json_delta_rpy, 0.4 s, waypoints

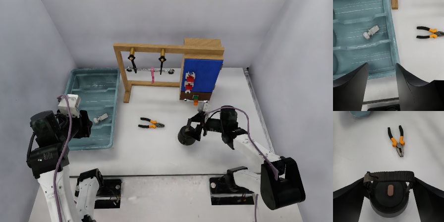R 243 -114 148, 30 92 -26, 94 -33 -9, 74. L 190 312 294, 86 -10 -50, -12 -99 0, 46. Camera -167 10 942, 53 -2 -85, -2 -100 1

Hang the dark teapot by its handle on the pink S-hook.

{"right": {"position": {"x": 44.4, "y": 44.8, "z": 30.8}, "rotation": {"roll": 0.2, "pitch": -2.8, "yaw": -18.5}, "grip": 0.36}, "left": {"position": {"x": 0.2, "y": -0.1, "z": 0.2}, "grip": 0.50}}
